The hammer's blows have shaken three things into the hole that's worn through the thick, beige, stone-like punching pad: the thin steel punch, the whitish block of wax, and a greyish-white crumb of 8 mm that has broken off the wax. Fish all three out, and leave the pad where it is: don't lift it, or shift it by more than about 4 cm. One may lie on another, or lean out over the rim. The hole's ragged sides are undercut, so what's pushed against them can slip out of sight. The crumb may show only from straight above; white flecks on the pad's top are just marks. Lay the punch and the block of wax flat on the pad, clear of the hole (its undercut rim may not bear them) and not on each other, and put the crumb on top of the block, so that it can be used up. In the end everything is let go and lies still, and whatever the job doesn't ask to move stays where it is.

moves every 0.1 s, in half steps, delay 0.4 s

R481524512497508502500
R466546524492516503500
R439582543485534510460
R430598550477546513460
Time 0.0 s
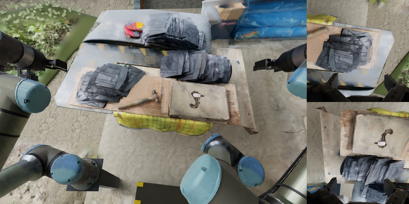C560 R620631371498587549400498500088 L397634369500588547400499501088

R420612553472558517460
R423612551471562518466
R427610547471564518482
R432606546469566519491
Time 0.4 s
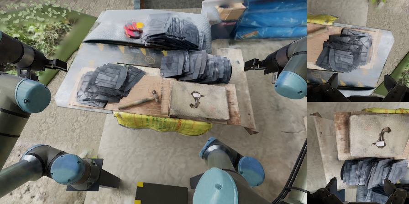C560 R613641376502590543401495514080 L397634369500588547400499501088

R438602544471564518500
R438606541469566519500
R440612540470564516500
R438618538468566518500
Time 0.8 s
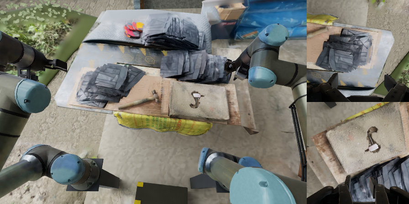C560 R597664386504597522418491557038 L397634369500588547400499501088

R441630539471562518500
R443640537471562518500
R455640530480544513500
R465632523486530508500
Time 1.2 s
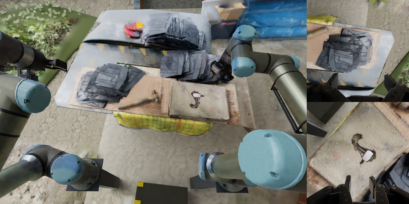C560 R586684393498600501450498586038 L397634369500588547400499501088

R480604510495512504500
R489582506497506502500
R498542501
R498518501
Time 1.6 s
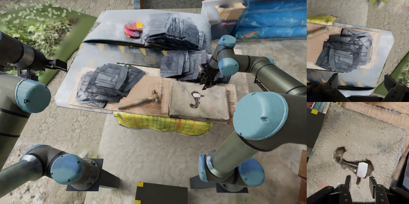C560 R578709398488599490478507597038 L397634369500588547400499501088

hold
hold
R498512497504504499500
R496522495510510500500
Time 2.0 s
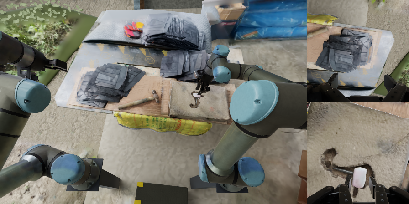C560 R577719399487598489480509598038 L397634369500588547400499501088

R495530494513512500500
R495526497513510500500
R496524498507506499500
R496522498
R497520500
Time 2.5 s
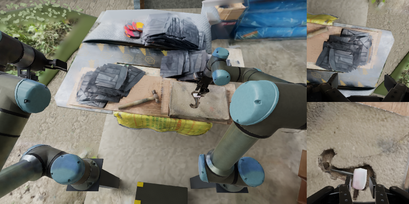C560 R576722398486599494485504599038 L397634369500588547400499501088

R496520498
R497516500
R497512500
R499508498
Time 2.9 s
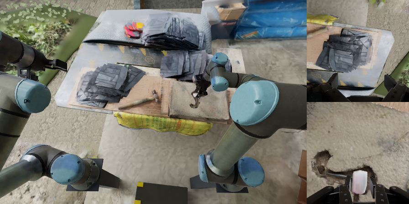C560 R576726398486599497488501599038 L397634369500588547400499501088

hold
R499502498498498501462
R500500500500498500462
R500500500500500500463
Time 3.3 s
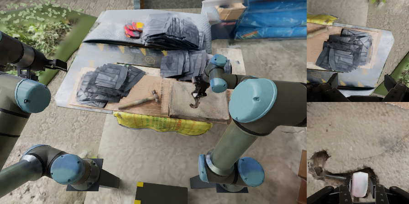C560 R575728398486599497488501599038 L397634369500588547400499501088

R500500500500500500470
R500500500500500500470
R500500500500500500470
hold
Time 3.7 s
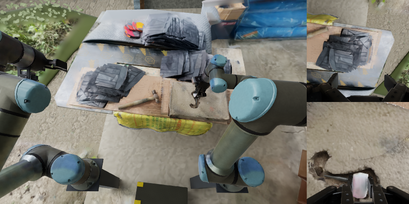C560 R575729398486599497487501599030 L397634369500588547400499501088

hold
hold
hold
R500484500
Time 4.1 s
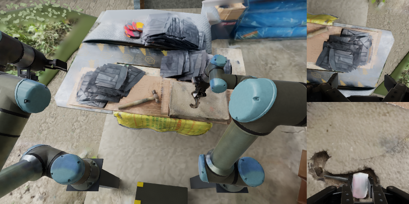C560 R575729398486599497487501599030 L397634369500588547400499501088

R500470500
R498452501
R498446501
R498462501
R498482501
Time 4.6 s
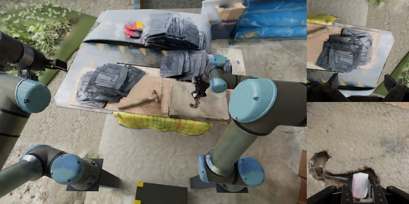C560 R575728398486599497488501599030 L397634369500588547400499501088

hold
hold
hold
hold
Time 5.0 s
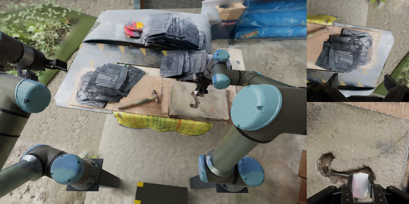C560 R575720398486599497488501599030 L397634369500588547400499501088

R481494492502488496490
R463488486504478492490
R439490474508458484490
R431498470511446479490
R423510467513440477490
R424518468512444480490
R442526475506466488490
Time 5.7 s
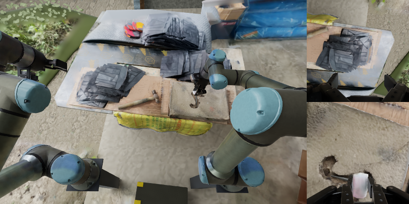C560 R571719396490599498479500598030 L397634369500588547400499501088

R461534483501486494490
R485530491
R493524495
R500514497
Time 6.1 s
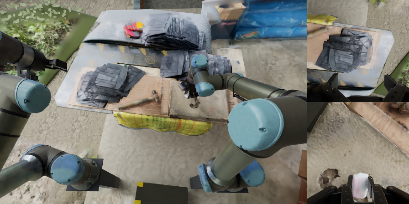C560 R556721390504600505444498583030 L397634369500588547400499501088

R502512499
R502508499
R502506499
R502504499500500500514
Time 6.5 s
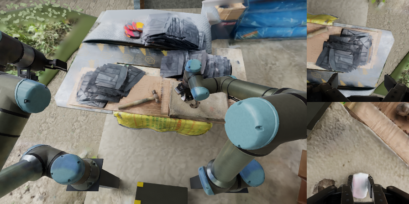C560 R554725390504600504444499583030 L397634369500588547400499501088

R502504499500500500513
R499502498500500500513
R500500500500500500509
hold
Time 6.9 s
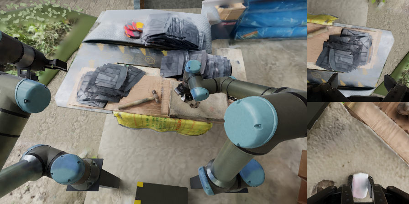C560 R554726390504600504444499583030 L397634369500588547400499501088

hold
hold
R500484500
R500468500
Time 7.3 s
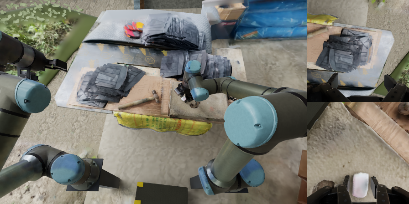C560 R554726389504600504444499583043 L397634369500588547400499501088

R519450508498474501474
R536446517498450501474
R557462524497426502475
R561478526496420501490
R568496528496414501500
R568500528496414501500
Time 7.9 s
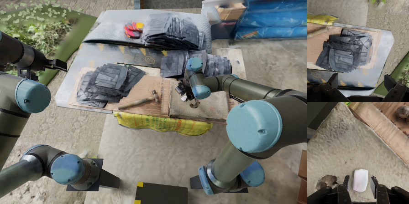C560 R556721390503600503437499578035 L397634369500588547400499501088

R564516526496426501500
R559524523496438501500
R535518516498466501500
R515506506498486501500
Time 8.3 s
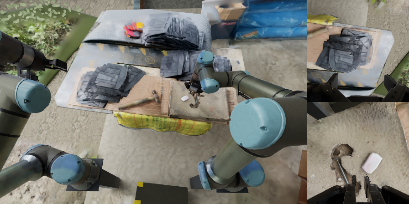C560 R567717395501600502407500537017 L397634369500588547400499501088

hold
hold
hold
hold
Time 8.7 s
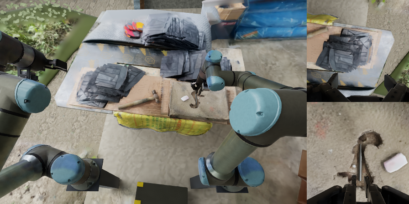C560 R576720398500600500400500504017 L397634369500588547400499501088

R498514501
R498526501
R498534501
R500534500
R500530500
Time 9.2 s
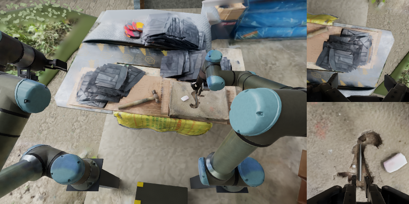C560 R576720398500600500400500504017 L397634369500588547400499501088

R500528497
R500522497
R500520497
R500514500
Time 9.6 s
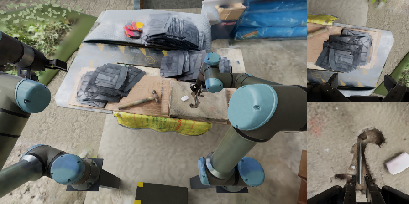C560 R576726399500600500400500504017 L397634369500588547400499501088

R502512499
R502508499
R500504497
R499502498500500500483
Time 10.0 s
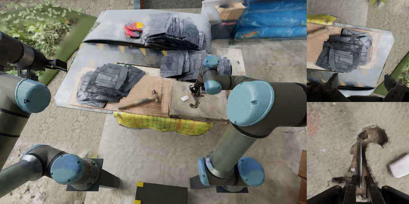C560 R576730399500600500400500504017 L397634369500588547400499501088

R499500498500500500483
R500500500500500500483
R502500499500500500493
R502500499500500500493
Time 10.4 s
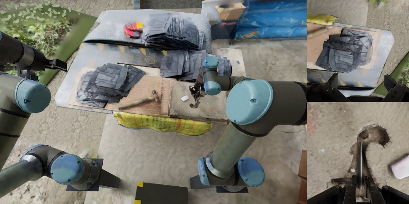C560 R576731398500600500400500504017 L397634369500588547400499501088

R502500499500500500493
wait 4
R500486500
R500470500
R500452500
R501444502
R501462502
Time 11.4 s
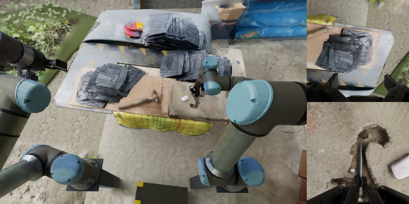C560 R576731398500600500400500504008 L397634369500588547400499501088

R501480504
R500496503
R500496503
hold
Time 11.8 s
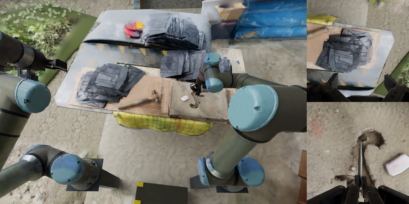C560 R576722398500600499400500504008 L397634369500588547400499501088

hold
R519490498500492500493
R536480494499484498493
R570482488497466500493
R587492485494454499493
R596508483494452499493
R589516484496458498493
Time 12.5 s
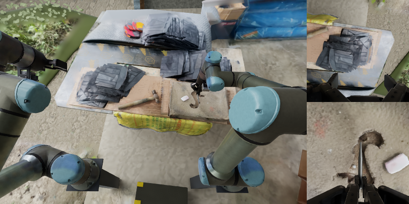C560 R579721398500600499400500499008 L397634369500588547400499501088

R564526488497476500493
R545530493500490500493
R518526496
R508522497
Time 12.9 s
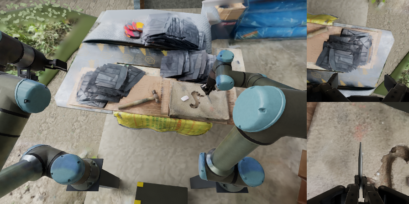C560 R592720396501600497403500475008 L397634369500588547400499501088

R499514498
R499514498
R499508498
R499506498
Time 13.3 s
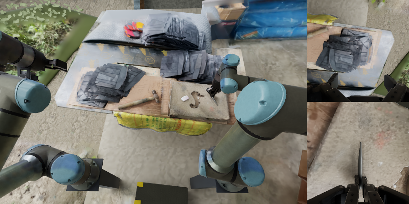C560 R600724394502600497405500468008 L397634369500588547400499501088

R499504498498500501514
R499504498498500501512
R499502498498500501512
hold
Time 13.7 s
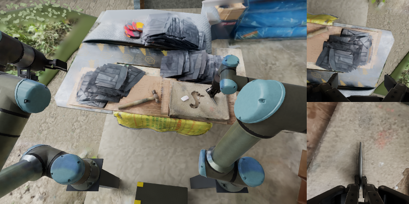C560 R600726394502600497405500468008 L397634369500588547400499501088

hold
hold
hold
R500484500
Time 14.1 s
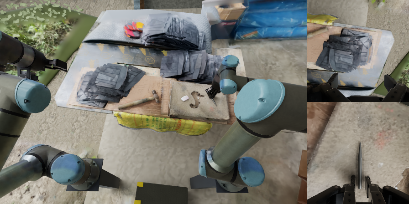C560 R600726394501600496405500468020 L397634369500588547400499501088

R500468500
R484452500503480500500
R467448500503462500500
R443462499504440502500
R433476499504432502500
R425496498504426502500
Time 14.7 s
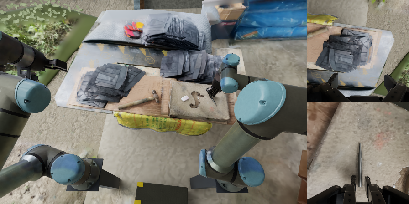C560 R600723394501600496406499467020 L397634369500588547400499501088

R424502497504426502500
R433514496501440502500
R443524496501454502500
R469518499500478500500
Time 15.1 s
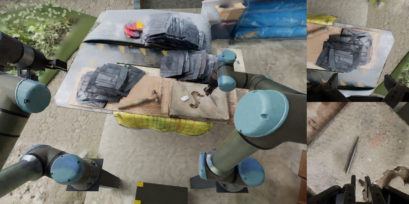C560 R590717394501600498424500435020 L397634369500588547400499501088

R486508498500490500500
hold
hold
hold
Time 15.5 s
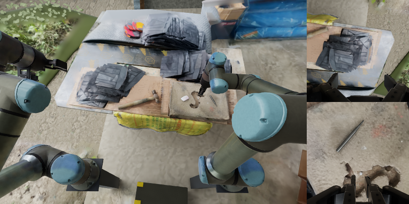C560 R579720394500600500451500413020 L397634369500588547400499501088

hold
R500512500
R500526500
R500534500
R499534498
R499528498
R499526498
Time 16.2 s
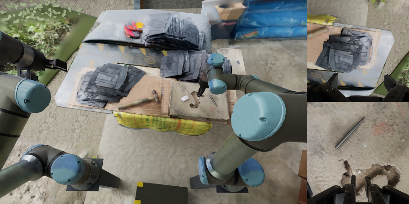C560 R578722394500600500453500412020 L397634369500588547400499501088

R502522499
R500520497
R500516497
R500512500
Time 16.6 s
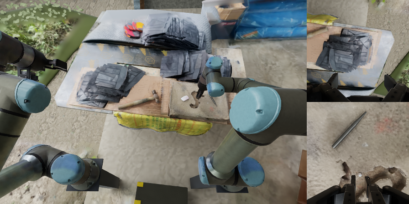C560 R578727394500600500453500412020 L397634369500588547400499501088

R500508500
hold
R502500499500500500481
R500500497500500500481
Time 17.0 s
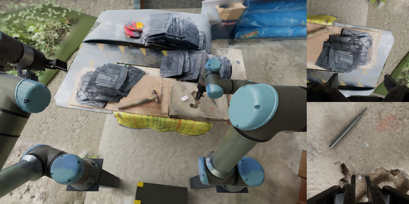C560 R578730394500600500453500412020 L397634369500588547400499501088

R500500497500500500481
R500500500500500500495
R500500500500500500494
R500500500500500500494
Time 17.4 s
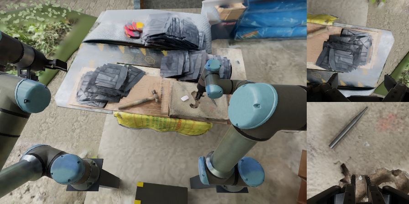C560 R578731394500600500453500412013 L397634369500588547400499501088

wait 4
R500486500
R500470500
R501452502
R500446503
R500462503
R500482503
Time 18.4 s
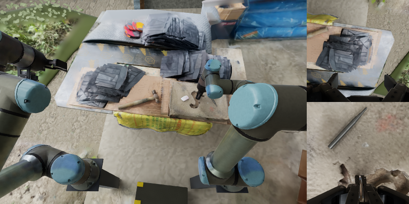C560 R578730393500600499453500412006 L397634369500588547400499501088

hold
hold
R486484501
R472470499
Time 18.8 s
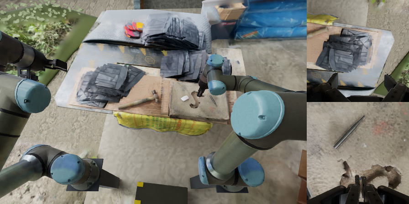C560 R578722393500600499453500412006 L397634369500588547400499501088

R438470495
R415480493
R404498491
R410512492
R435526495
